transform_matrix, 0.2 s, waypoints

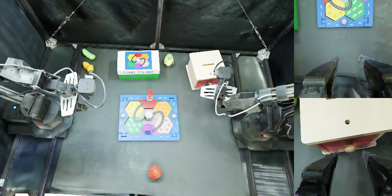R 174 -267 78, 72 4 -69, 4 -100 -2, 43. L 0 249 210, 8 -41 -91, -99 -10 -4, 36. Camera -271 19 890, 41 1 -91, 5 -100 1
right matrix: 0.694 0.035 0.719 0.174 0.013 -0.999 0.037 -0.267 0.720 -0.016 -0.694 0.078; gripper: 0.043
left matrix: 0.074 -0.994 0.075 0.000 -0.908 -0.098 -0.406 0.249 0.412 -0.039 -0.911 0.210; gripper: 0.036

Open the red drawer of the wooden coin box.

right matrix: 0.696 0.040 0.717 0.178 0.022 -0.999 0.034 -0.269 0.717 -0.008 -0.697 0.072; gripper: 0.044
left matrix: 0.075 -0.994 0.076 0.000 -0.909 -0.099 -0.406 0.249 0.411 -0.039 -0.911 0.210; gripper: 0.037
